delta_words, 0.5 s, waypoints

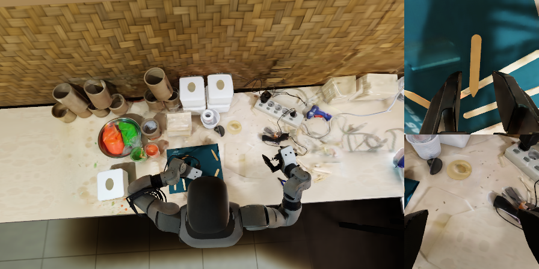R 291 889 206, -35 59 73, 91 4 41, 82. L -82 1052 138, 16 98 -7, -35 -1 -94, 29. Camera 1089, -1 95 30, 100 1 0

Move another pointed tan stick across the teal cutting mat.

R right 0 L left 1 down 26 away 2 tipaway 1 cw 1 close 1
